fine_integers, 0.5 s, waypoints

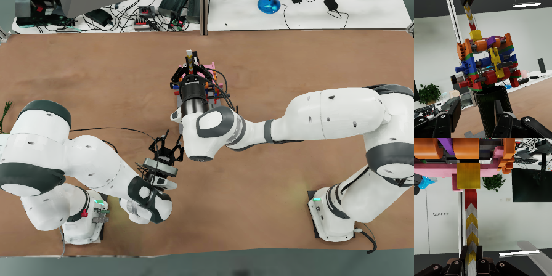R 406 56 464, 99 10 -2, -10 99 -2, 15. L 247 134 214, 92 -36 15, -31 -92 -26, 44. Camera -177 3 1172, 39 0 -92, -1 -100 0
40615,5572,46417,-968,15848,643,1497,24680,13449,21408,18942,-6182,23248,4448

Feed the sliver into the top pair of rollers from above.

40251,5013,45871,-646,15632,865,0,24686,13460,21396,18945,-6175,23238,4497
